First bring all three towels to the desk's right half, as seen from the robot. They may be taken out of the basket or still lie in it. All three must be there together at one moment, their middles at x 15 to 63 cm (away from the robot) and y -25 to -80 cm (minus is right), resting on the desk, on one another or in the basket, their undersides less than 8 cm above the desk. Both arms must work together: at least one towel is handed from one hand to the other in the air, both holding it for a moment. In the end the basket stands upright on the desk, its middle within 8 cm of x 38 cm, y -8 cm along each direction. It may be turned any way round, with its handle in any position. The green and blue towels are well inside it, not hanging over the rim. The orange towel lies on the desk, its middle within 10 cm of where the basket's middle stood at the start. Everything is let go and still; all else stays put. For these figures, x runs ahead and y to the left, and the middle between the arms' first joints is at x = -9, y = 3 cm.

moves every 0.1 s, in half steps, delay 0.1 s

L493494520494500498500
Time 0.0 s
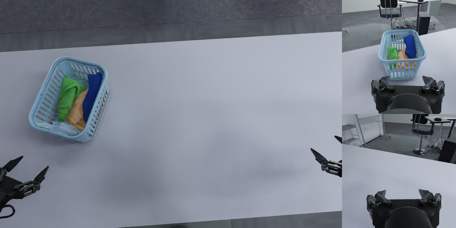C572 R619713301464557574590500544090e595695173 L400712285530557577594496466090e430691162

L485488537490500495500
L475480568484500493490e387464544
L468480586479500489490e318374528
L463484600475502488485
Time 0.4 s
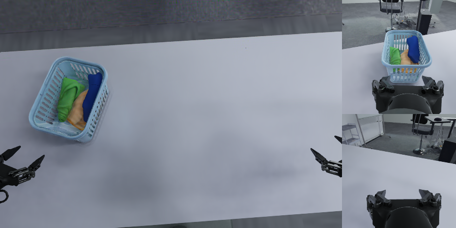C572 R619713301464557574590500544090e595695173 L397708296533561572594488467084e415683168

L461506598467500490490
L461516604463498489488e352306640
L461520606465500488493e398324669
L459526595469498490491
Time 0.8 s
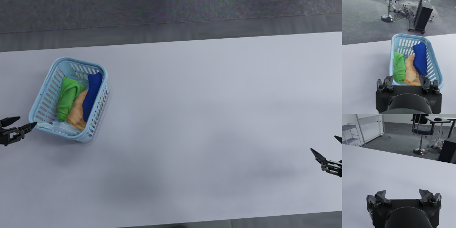C572 R619713301464557574590500544090e595695173 L392705318541570559591472470069e381644188

L454524589472496494495
L462526562478496497495
L467530538484498501500
L479522513492498499500
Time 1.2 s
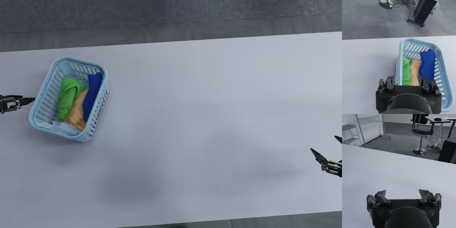C572 R619713301464557574590500544090e595695173 L387708335545575548589462476062e375614221

L491504507
hold
hold
hold
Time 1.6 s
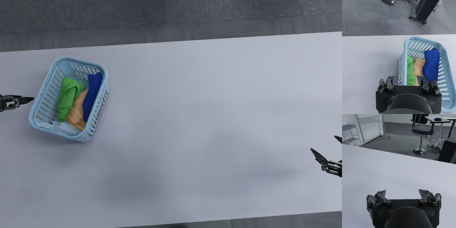C572 R619713301464557574590500544090e595695173 L386710336545576546589461477061e376612227

L511516511
L521532521
L532554528498500502490
L538566535498500502490
L536562531498502500488
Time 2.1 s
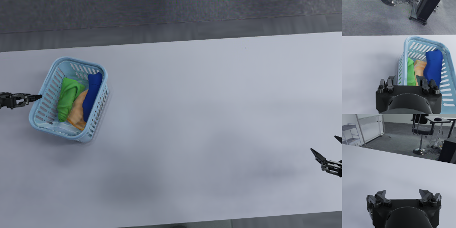C572 R619713301464557574590500544090e595695173 L390717341545576547589461478055e378613234

L526552524498500502493
L517540521498498502490
L519534519500500500493
L509520513500500500460
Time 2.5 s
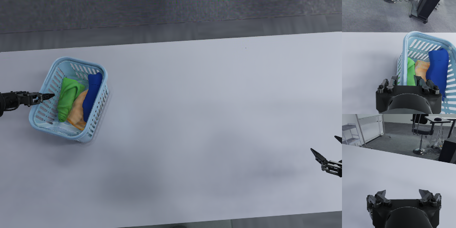C572 R619713301464557574590500544090e595695173 L396727346545577546589461478043e381615243

L502508502500500500460
L498500502500500502471
L498500502500500502487
L498500500500500500488
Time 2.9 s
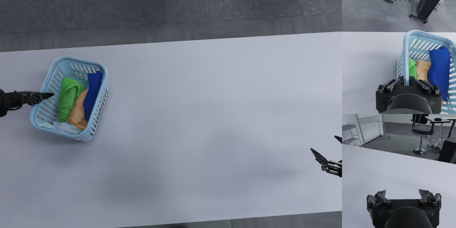C572 R619713301464557574590500544090e595695173 L397729347545576546589461478014e381616245

L500500500500500500488
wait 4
L512480501
L526460500500502502490
L570462505
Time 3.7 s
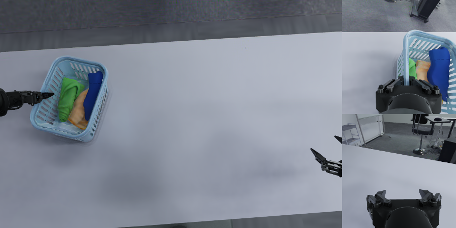C572 R619713301464557574590500544090e595695173 L398727347544578545590462478013e381615245

L609472511502506496490
L646484510502510494490
L651488514502508496490
L657488515502508496490
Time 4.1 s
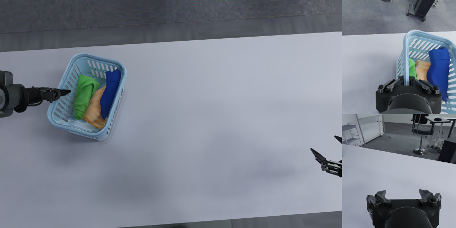C572 R619713301464557574590500544090e595695173 L417724348544578545590463476013e382612245

L658490513500510496490
L656492509500510496490
L652492508500508496490
L652494504500508496490
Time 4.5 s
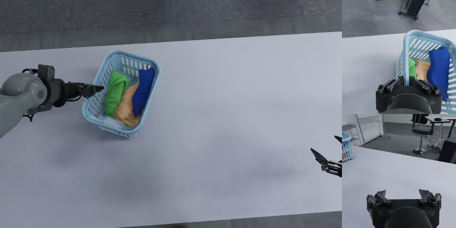C572 R619713301464557574590500544090e595695173 L446723351546578542588463472013e387611254

L652494504500510496490
L652494500500510496490
L650494500502508498490
L651494494502508498490
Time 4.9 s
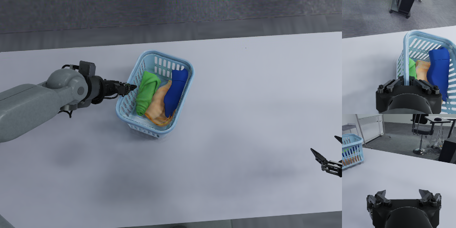C572 R619713301464557574590500544090e595695173 L475724352548578540587463467013e396611267

L651494490500508496490
L649494488500506496490
L647496490500506496490
L649496484500508496490
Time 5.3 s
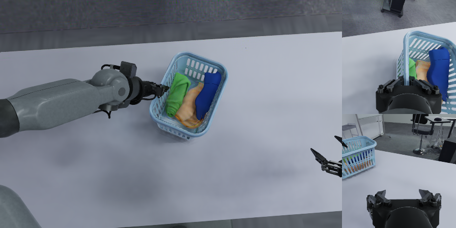C572 R619713301464557574590500544090e595695173 L503724351550578538585463464013e409613279

L645494486500508498490
L645494486500506498490e579530547
L645494486500506496490e581536542
L646494482500506496490
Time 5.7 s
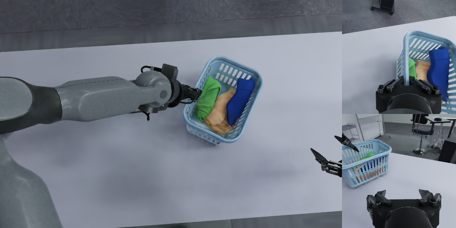C572 R619713301464557574590500544090e595695173 L532724347552578535583463459013e425617290

L643494484502506496490
L641494486500506496490e590546526
L635496485500504498490e587554520
L607504491
